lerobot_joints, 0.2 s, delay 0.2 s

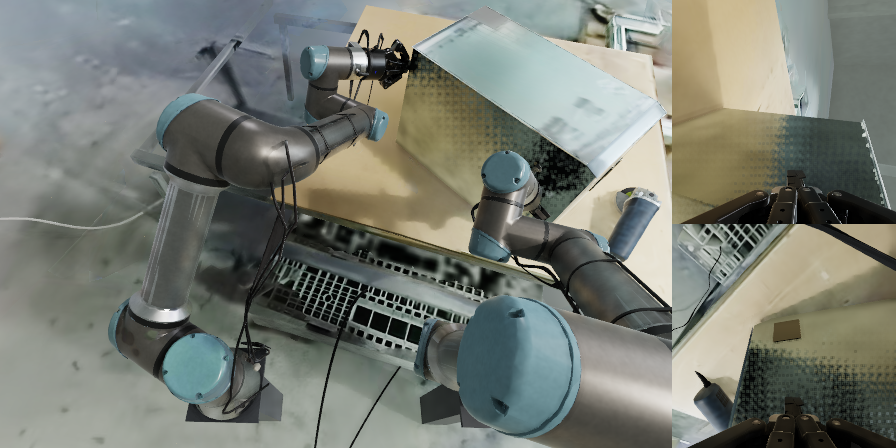R joints 74 -104 143 -159 -117 38, 390 -410 174, 29 -57 -77, 89 46 0, 0. L joints 61 -43 72 -186 -124 98, 777 -140 269, 40 -86 -32, 22 -25 94, 0. Camera -119 48 933, 51 1 -86, 2 -100 0
{"right_j1.pos": 73.7, "right_j2.pos": -104.5, "right_j3.pos": 143.1, "right_j4.pos": -158.6, "right_j5.pos": -117.5, "right_j6.pos": 38.4, "right_grip.pos": 0, "left_j1.pos": 61.2, "left_j2.pos": -43.3, "left_j3.pos": 72.4, "left_j4.pos": -186.5, "left_j5.pos": -123.8, "left_j6.pos": 98.2, "left_grip.pos": 0}

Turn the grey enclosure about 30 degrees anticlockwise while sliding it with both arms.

{"right_j1.pos": 67.5, "right_j2.pos": -105.1, "right_j3.pos": 144.8, "right_j4.pos": -163.6, "right_j5.pos": -112.7, "right_j6.pos": 30.0, "right_grip.pos": 0, "left_j1.pos": 59.0, "left_j2.pos": -45.6, "left_j3.pos": 76.6, "left_j4.pos": -189.5, "left_j5.pos": -119.1, "left_j6.pos": 95.9, "left_grip.pos": 0}
